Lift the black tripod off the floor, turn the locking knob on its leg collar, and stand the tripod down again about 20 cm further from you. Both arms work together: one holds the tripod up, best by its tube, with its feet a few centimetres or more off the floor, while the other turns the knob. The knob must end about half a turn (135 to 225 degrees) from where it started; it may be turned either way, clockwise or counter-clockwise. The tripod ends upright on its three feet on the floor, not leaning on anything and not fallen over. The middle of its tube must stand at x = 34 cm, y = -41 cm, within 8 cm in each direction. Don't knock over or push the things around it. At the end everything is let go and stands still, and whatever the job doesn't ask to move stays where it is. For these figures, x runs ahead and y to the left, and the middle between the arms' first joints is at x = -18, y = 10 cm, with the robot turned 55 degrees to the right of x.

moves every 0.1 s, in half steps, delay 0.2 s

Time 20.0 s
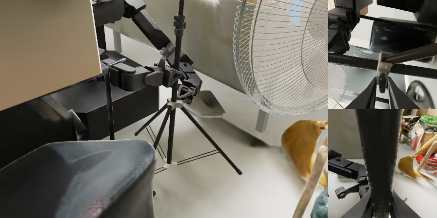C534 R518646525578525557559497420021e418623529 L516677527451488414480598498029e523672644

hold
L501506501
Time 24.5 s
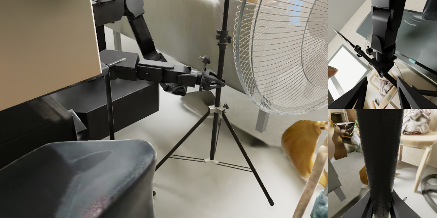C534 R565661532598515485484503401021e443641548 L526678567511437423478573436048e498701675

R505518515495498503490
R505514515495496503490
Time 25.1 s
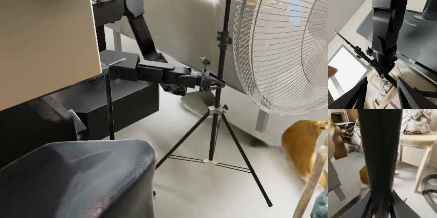C534 R566662532598514485484502401021e443641548 L526678567511437423478573436048e498701675

R505504510
R505502507
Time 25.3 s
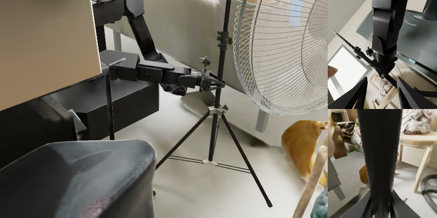C534 R566663533598515485485501401021e443641548 L526678567511437423478573436048e498701675

R502502504
hold
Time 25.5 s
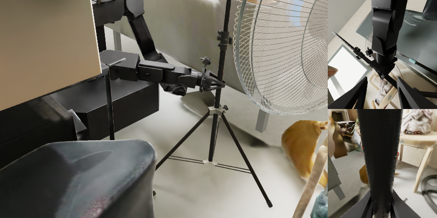C534 R566663533598515485485501401021e443641549 L526678567511437423478573436048e498701675

hold
hold
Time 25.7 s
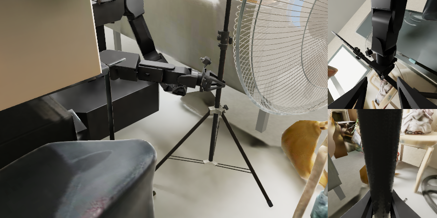C534 R566663534598515485485501401021e443641549 L526678567511437423478573436048e498701675

R501502501500500500535
R500500500500500500535
R500506500501500501528
R491534498503502505508
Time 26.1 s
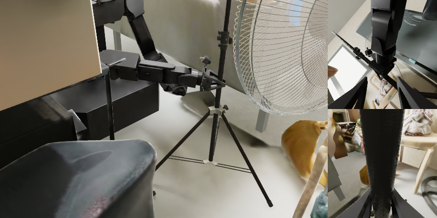C534 R567660534598513486486499401036e444640549 L526678567511437423478573436048e498701675

R490540496503502505500
R493528499
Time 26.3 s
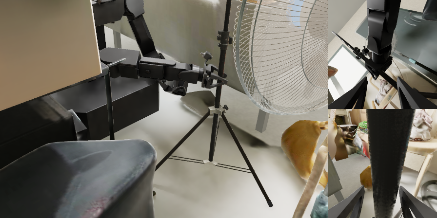C534 R567658534598511486486499401054e444639549 L526678567511437423478573436048e498701675

R497510497
R477498499500500500535
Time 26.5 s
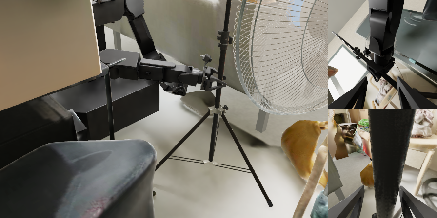C534 R567661535598513486486500401054e444640549 L526678567511437423478573436048e498701675

R456496501500500500535
R441494506500498500521
